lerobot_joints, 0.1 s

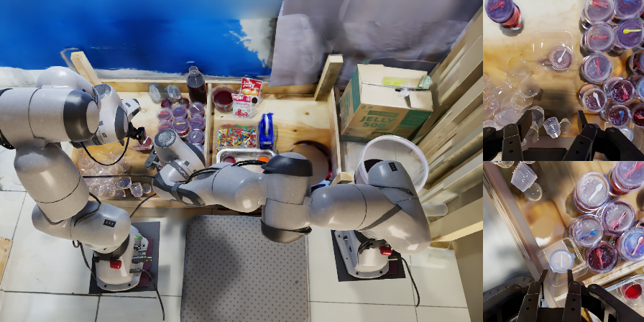R joints 98 59 -36 -88 45 133 -18, 254 226 161, 0 2 -100, 88 -48 -1, 30. L joints -14 12 11 -155 -10 167 6, 398 414 208, 0 -1 -100, 0 -100 1, 67. Camera -256 6 1489, 40 -1 -92, -5 -100 -1
{"right_j1.pos": 97.9, "right_j2.pos": 59.3, "right_j3.pos": -35.9, "right_j4.pos": -87.9, "right_j5.pos": 44.5, "right_j6.pos": 133.4, "right_j7.pos": -17.9, "right_grip.pos": 34, "left_j1.pos": -14.1, "left_j2.pos": 12.4, "left_j3.pos": 10.7, "left_j4.pos": -155.0, "left_j5.pos": -10.4, "left_j6.pos": 166.7, "left_j7.pos": 5.8, "left_grip.pos": 76}

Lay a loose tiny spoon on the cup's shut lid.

{"right_j1.pos": 97.8, "right_j2.pos": 58.9, "right_j3.pos": -35.7, "right_j4.pos": -88.1, "right_j5.pos": 43.0, "right_j6.pos": 132.0, "right_j7.pos": -17.1, "right_grip.pos": 34, "left_j1.pos": -14.1, "left_j2.pos": 12.4, "left_j3.pos": 10.7, "left_j4.pos": -155.0, "left_j5.pos": -10.4, "left_j6.pos": 166.7, "left_j7.pos": 5.8, "left_grip.pos": 76}
